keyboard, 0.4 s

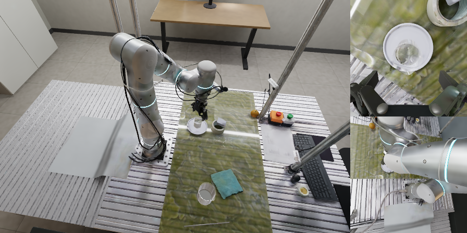R 158 1017 781, -1 100 -1, 54 0 -84, 96. Camera 1150, 0 79 61, 100 0 0

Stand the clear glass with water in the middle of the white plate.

> r9 s1
